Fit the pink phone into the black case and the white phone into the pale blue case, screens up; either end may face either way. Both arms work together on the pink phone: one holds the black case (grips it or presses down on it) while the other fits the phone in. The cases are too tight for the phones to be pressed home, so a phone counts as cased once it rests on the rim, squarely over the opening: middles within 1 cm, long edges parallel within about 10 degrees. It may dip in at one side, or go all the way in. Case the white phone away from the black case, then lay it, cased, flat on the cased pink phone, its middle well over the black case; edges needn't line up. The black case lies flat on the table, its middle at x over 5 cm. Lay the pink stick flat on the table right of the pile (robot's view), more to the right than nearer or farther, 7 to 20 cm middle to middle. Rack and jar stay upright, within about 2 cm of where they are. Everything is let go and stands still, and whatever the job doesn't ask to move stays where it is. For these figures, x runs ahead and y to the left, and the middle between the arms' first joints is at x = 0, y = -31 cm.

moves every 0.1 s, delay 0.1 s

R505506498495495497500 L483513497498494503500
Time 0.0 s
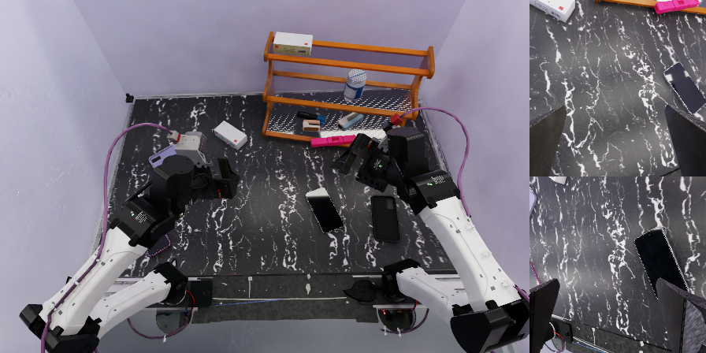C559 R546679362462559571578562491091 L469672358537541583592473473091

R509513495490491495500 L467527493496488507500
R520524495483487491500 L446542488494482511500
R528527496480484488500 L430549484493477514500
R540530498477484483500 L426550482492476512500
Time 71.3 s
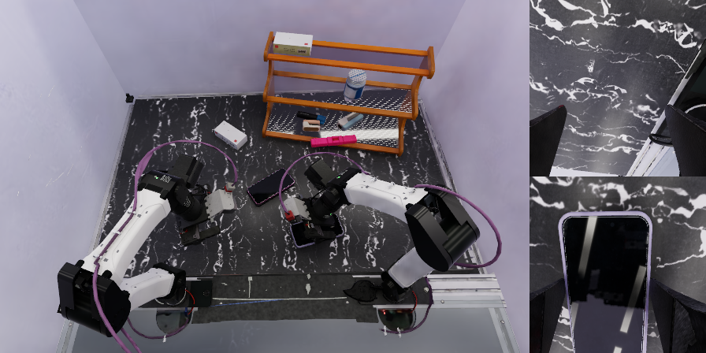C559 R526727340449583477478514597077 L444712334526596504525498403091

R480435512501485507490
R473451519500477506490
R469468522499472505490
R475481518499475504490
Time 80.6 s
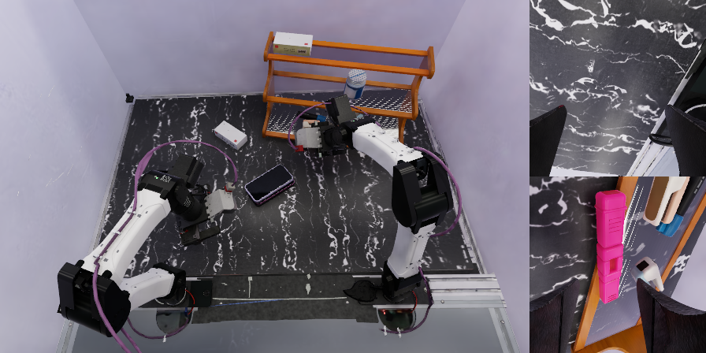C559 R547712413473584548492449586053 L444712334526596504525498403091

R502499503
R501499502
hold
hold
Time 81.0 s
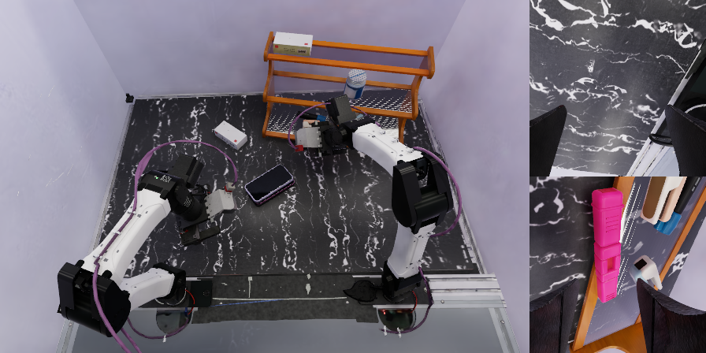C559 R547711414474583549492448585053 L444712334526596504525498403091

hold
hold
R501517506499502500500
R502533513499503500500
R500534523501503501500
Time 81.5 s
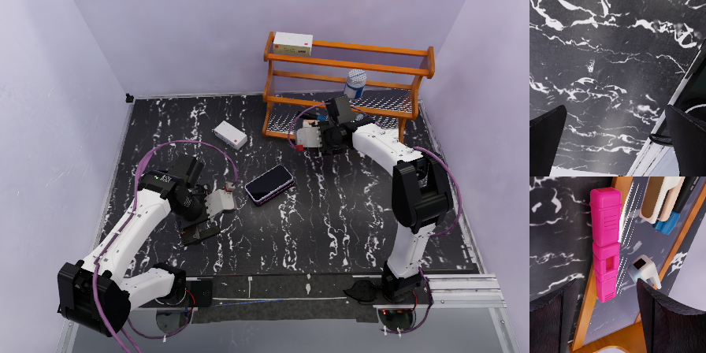C559 R547711415474583550493447584053 L444712334526596504525498403091

R498534530502503501500
R494533526
R491527522501500501500
R493518512500500501500
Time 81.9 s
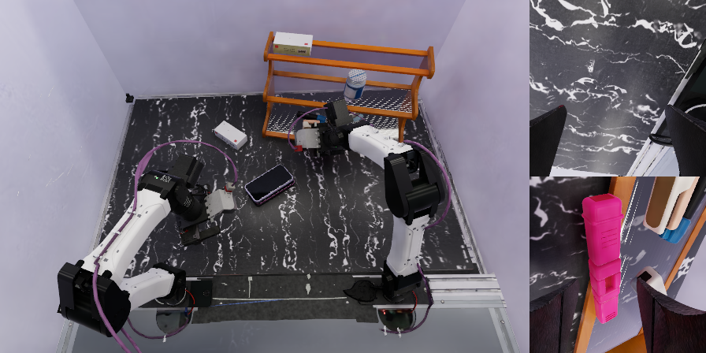C559 R548720420475582551495446584053 L444712334526596504525498403091

R495512503498500500500
R496508500498500500460
R496508500498500500460
R496508500498500500470
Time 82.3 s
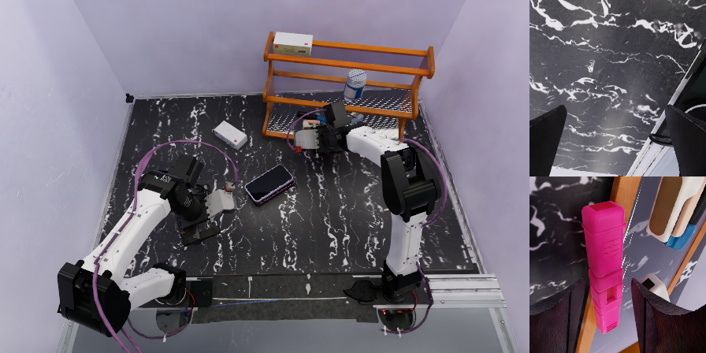C559 R548722421475582552495446584030 L444712334526596504525498403091

R497510498497499500495
R497510498497499500500
R497510498497499500500
R497510498497499500500
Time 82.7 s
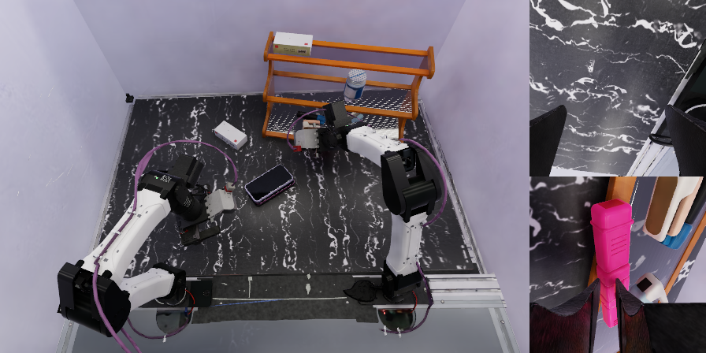C559 R547722421475582552495445583014 L444712334526596505525498403091

R497510498497499500500
R496510498497499500500
R497510498497499500500
R497510498497499500500
R497509498497499500500
R497510498497499500500
R495495496496499499500
R494481493495499499500
R493482475494500498500
R493484459495501498500
R490486441496500498500
R488486430496498498500
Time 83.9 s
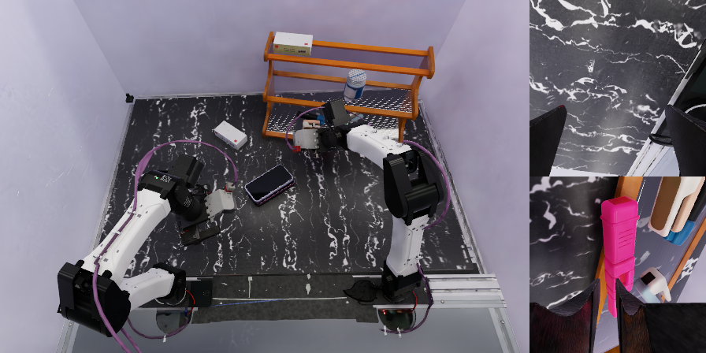C559 R547719415476584549494449586013 L444712334526596505525498403091

R478491423491485499500
R469498417485472500500
R462498422483461499500
R457497426482454498500
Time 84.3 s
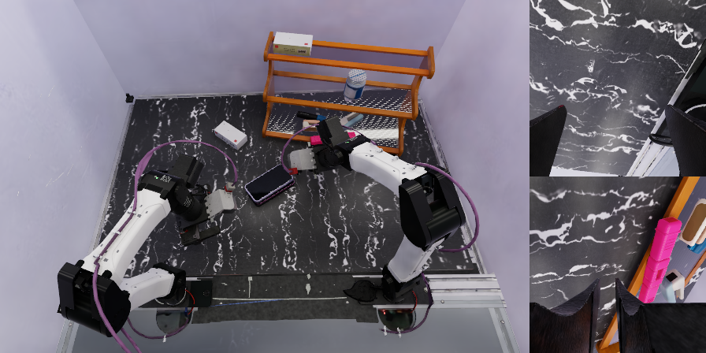C559 R540715394470587540482454587013 L444712334526596505525498403091

R462506430481453494500
R468515431480455490500
R475523446485464491500
R479530462490472494500
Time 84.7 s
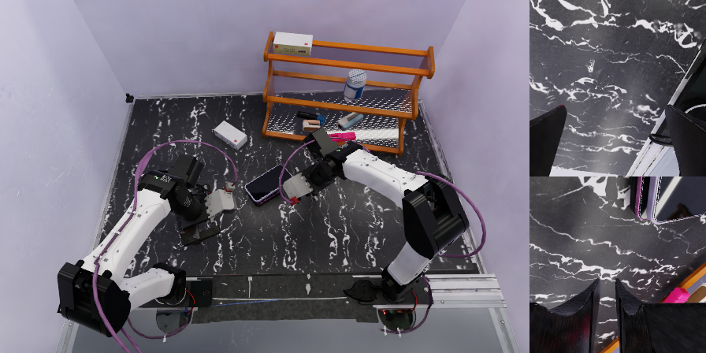C559 R528717376464593513446469578013 L444712334526596505525498403091

R489536480495483495500
R497540490497490496500
R501538495498496497500
R502534499
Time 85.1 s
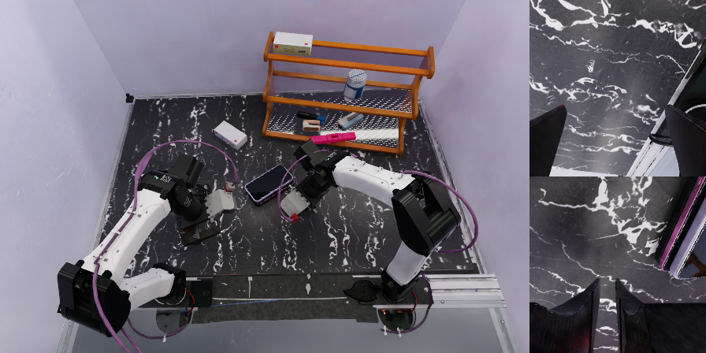C559 R524725370467594503433475569013 L444712334526596505525498403091

R501520499
R501508498
R501502499
R501502498498498498500
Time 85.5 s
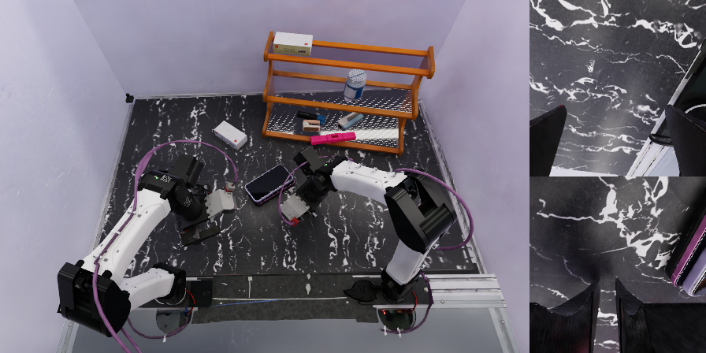C559 R524730370467594503433474569013 L444712334526596505525498403091

R501502498498499498540
R502502498498499498540
R501502498498498498532
R504504495497499497505
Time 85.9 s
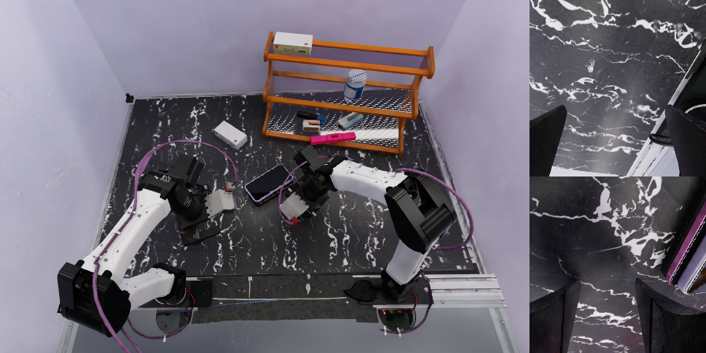C559 R524729370466594504433473569052 L444712334526596505525498403091

R504504495497499497500
R505504494496499496500
R505505494496499496500
R505504494496499496500
R505504494496499496500
R505504494496499496500
R505505494496499496500
R505504494496499496500
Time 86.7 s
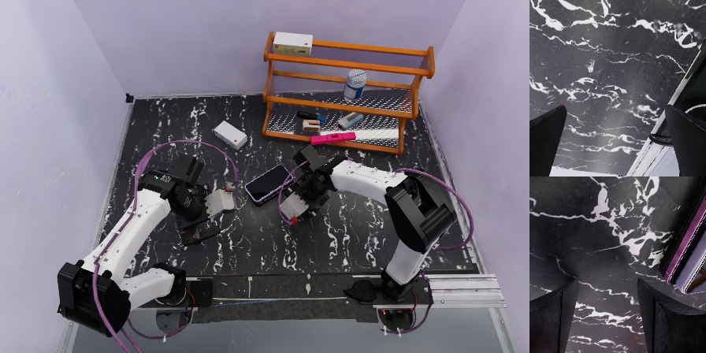C559 R524729371466594505433472569054 L444712334526596505525498403091

R507488493496498496500
R510472492496498496500
R510455491495498496500
R510442490496498498500
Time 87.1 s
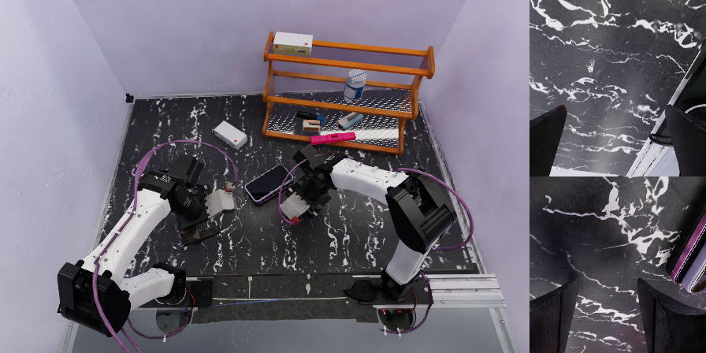C559 R525727369469595501432477569055 L444712334526596505525498403091

R509447490497498498537
R511461488496498497537
R507480492497499498527
R502490498499499499500
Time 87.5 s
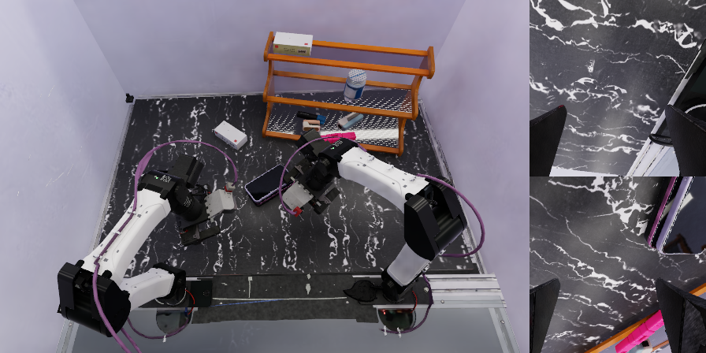C559 R526713369469595501432477569090 L444712334526596505525498403091

R499493501
R498492503
R498492503
R498493502
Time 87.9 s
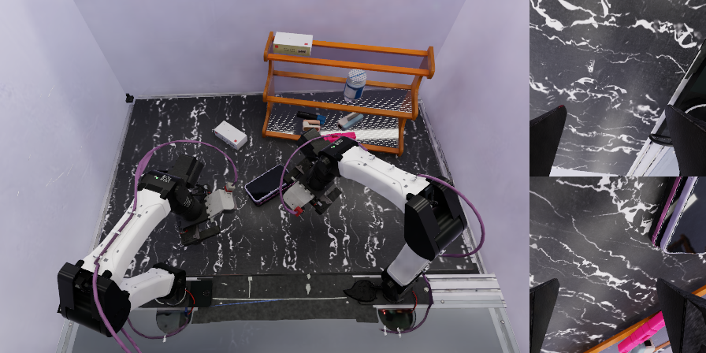C559 R526712368470595500432478569091 L444712334526596505525498403091

R499494502
R499494501
R499494501
R499494501
R499494501
R499494501
R499495501
R500496501
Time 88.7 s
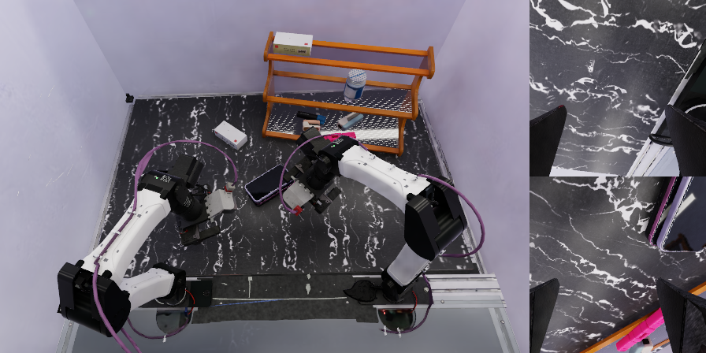C559 R526711369469595501432477569091 L444712334526596505525498403091

hold
hold
hold
R507501520504508499460
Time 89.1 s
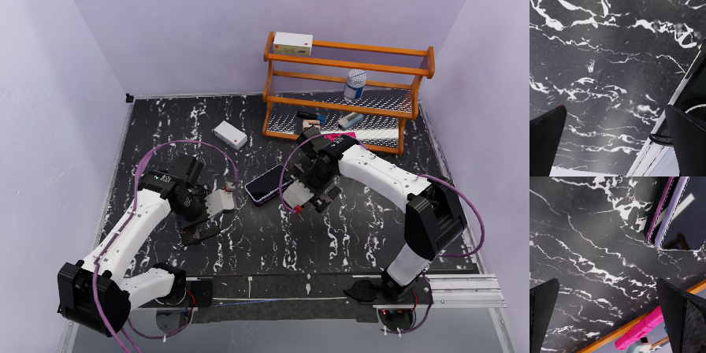C559 R526711369469595501431477569091 L444712334526596505525498403091

R513503540508517498460
R523504562511529497467
R528506576512538496494
R533507581512544495500
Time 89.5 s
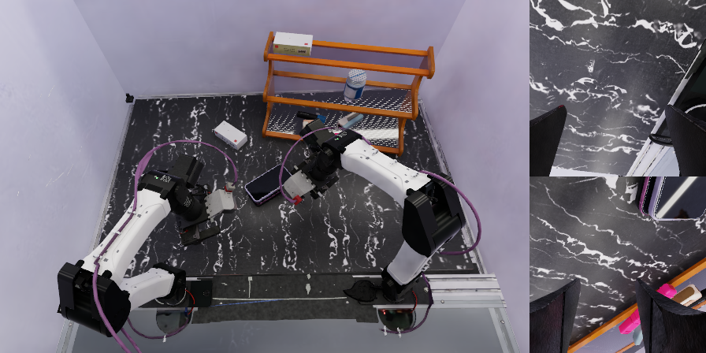C559 R531710379472595511441474577050 L444712334526596505525498403091

R535505582512547495500
R537507572508545493500
R538510562504543491500
R529514549501532493500
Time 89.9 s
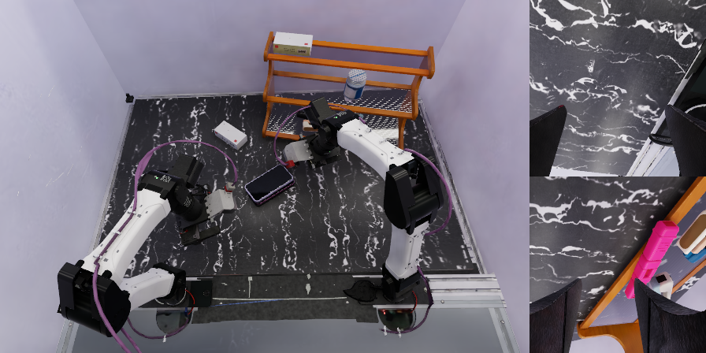C559 R541710403486595529474468591048 L444712334526596505525498403091

R521517538499522495500
R508518524497510499500
R498517519496502503500
R496512513498501503500
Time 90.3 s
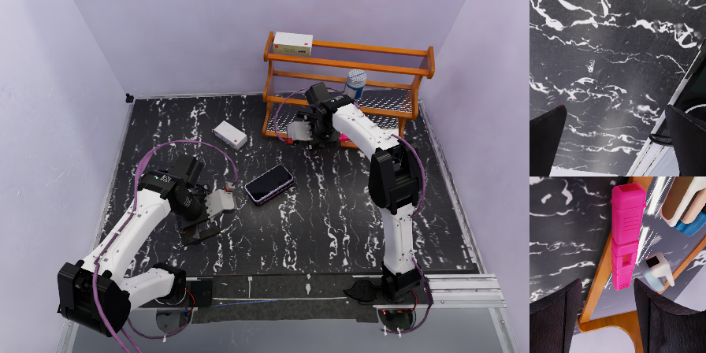C559 R547713416495595532492468594048 L444712334526596505525498403091

R497509510500501502500
R498508505
R498508503
R498508503
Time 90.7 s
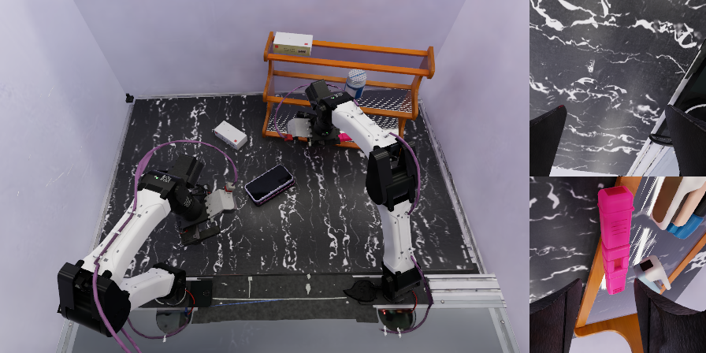C559 R546713418494595532493468594048 L444712334526596505525498403091

R498508503
R498508503
R498508503
R498508503
R498507503
R498504503
R498500502
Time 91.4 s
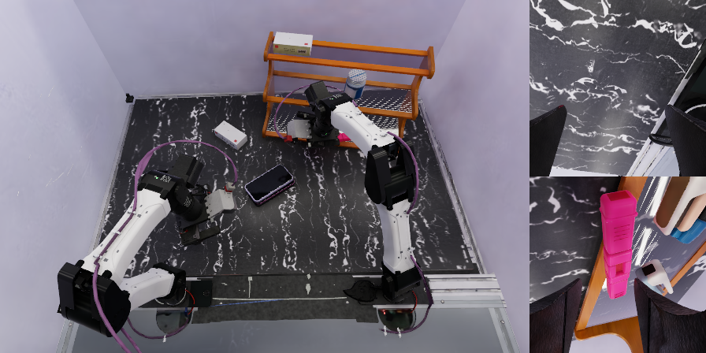C559 R546715419495595531493468595048 L444712334526596505525498403091

R499499501
hold
hold
hold
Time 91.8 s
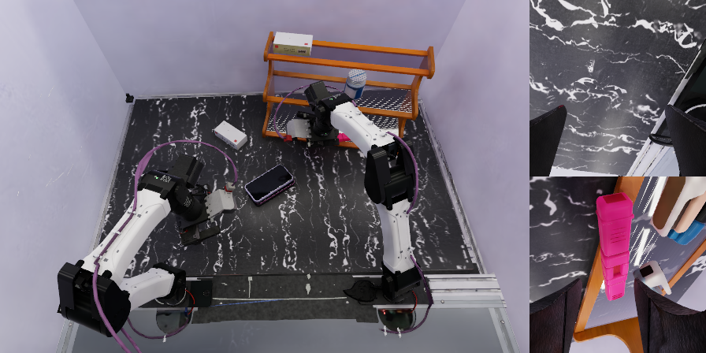C559 R546716419494595532493468594048 L444712334526596505525498403091

hold
R501511504500498502500
R503523510500495504500
R506527511500496502500
R509531508498497499500
R506524506499498498500
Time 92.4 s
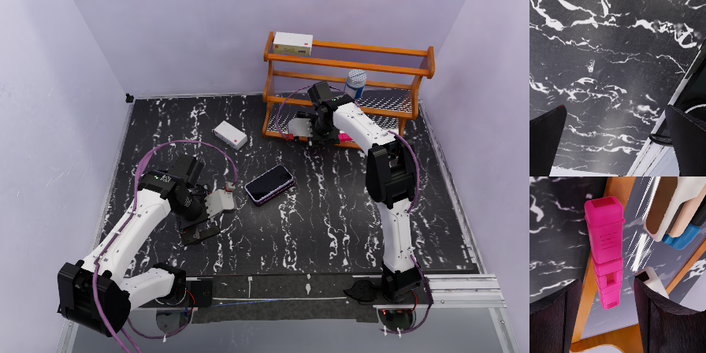C559 R547719422491594534494466594048 L444712334526596505525498403091

R501516507501499498500
R499510508503498498500
R499508509503498498500
R502510501499498497500
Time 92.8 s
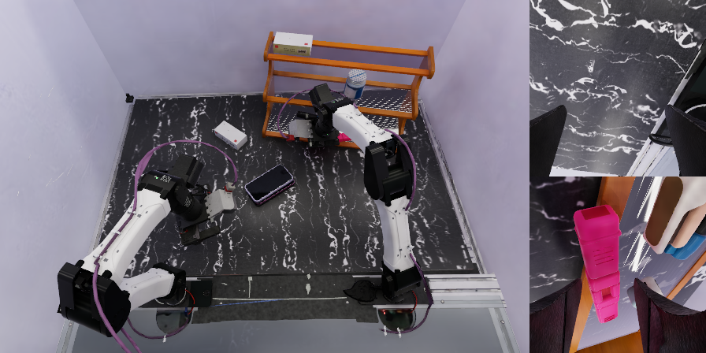C559 R547722425490593535494464593048 L444712334526596505525498403091

R505511492496499496500
R506508491496499496500
R505505491496499496500
R505505491496499496500
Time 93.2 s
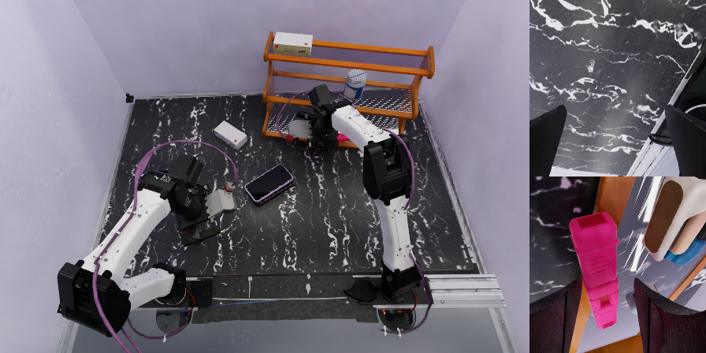C559 R547724426491593535494464593048 L444712334526596505525498403091

R505505492496499496500
R505505492497499496500
R505505493497499496500
R505505493497499496500
R505505493497499496500
R505505493497499496500
R505505493497498496500
R505505493497498496500
R504505493497499497500
R504505493497499497500
R504505493497499497500
R504505493497499497500
R504505493497499497500
R504505493497499497500
R503505493497499497500
R503505493497499497500
R503505494497499498500
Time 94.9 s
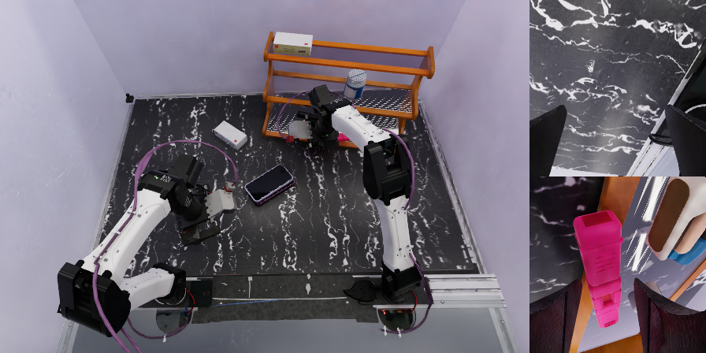C559 R547724425491594534493465594048 L444712334526596505525498403091

R502504494498499498500
R502504495498499498500
R502504495498499498500
R502504495498499498500
R502504495498499498500
R502504495498499498464
R502504495498499498464
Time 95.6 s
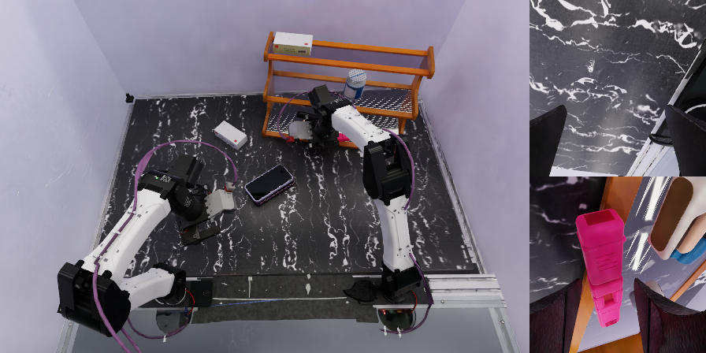C559 R548724425492594534493466594044 L444712334526596505525498403091

R501504496498499499474
R501503496498499499482
R501503496498499499482
R501503496498499499482
R501504496
R501504496
R501503496
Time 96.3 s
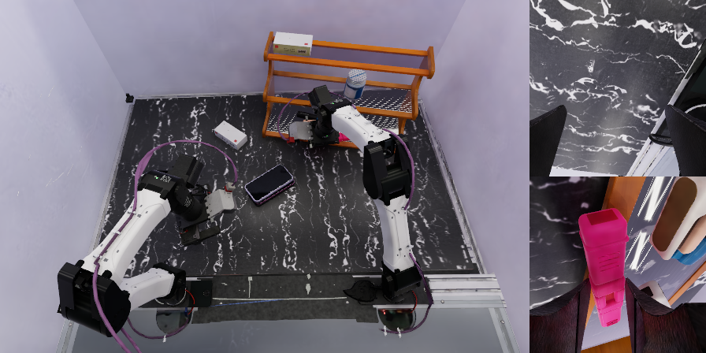C559 R548724425492594533492466594031 L444712334526596505525498403091

R501503496
R501503496
R501503496
R501503496
R501504496
R501504496
R501503496
R501503496
R501503496
R501503496
R501503496
R501503496
R501503496
R501503497
R501503497
R501503497
R500503497
R500503497
R500503497
R501503497
R501503497
R501503497
R500503497
R500503497
R498483493500501499490
R497464488501502499490
R496464479502502499490
R495464474504503500490
R489462466508502502490
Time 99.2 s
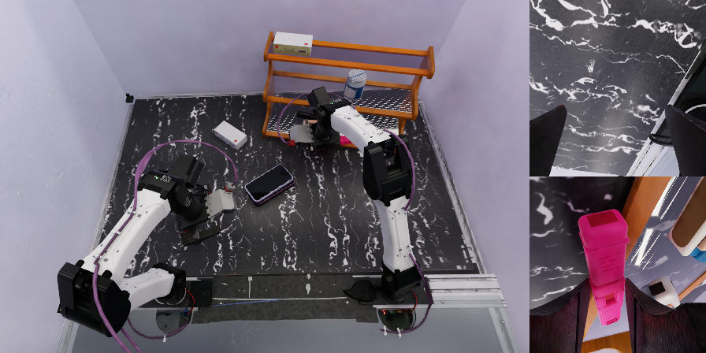C559 R549724419497596528490472596031 L444712334526596505525498403091

R484459462511501504490
R473462454508491507490
R463466451505480510490
R459476447499468509490
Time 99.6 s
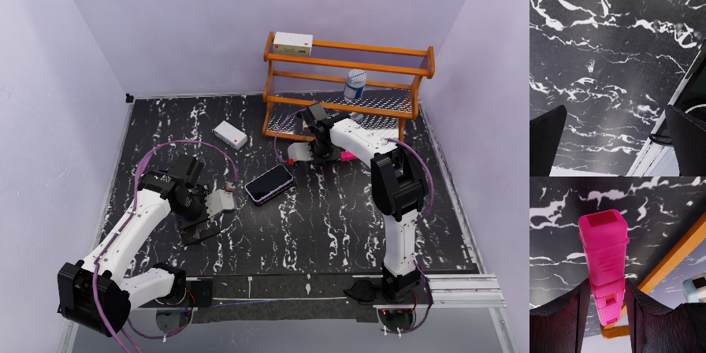C559 R547722400499598522484478596031 L444712334526596505525498403091

R458485441493459507490
R459491445493456504490
R462494448493456502490
R464499469499465504490
